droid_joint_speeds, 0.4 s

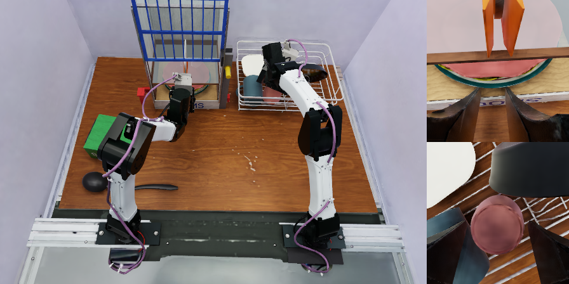R joints 16 136 123 -42 29 35, 570 -209 98, 62 -34 -71, -48 -88 -1, 80. L joints -24 113 58 37 -20 -6, 505 148 77, 95 -4 -30, -3 -100 1, 30. Camera -168 68 934, 49 -3 -87, 1 -100 5

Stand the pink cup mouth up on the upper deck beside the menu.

[0.00, 0.00, 0.00, 0.00, 0.00, 0.00, 0.07, 0.00, 0.00, 0.00, 0.00, 0.00, 0.00, 0.65]
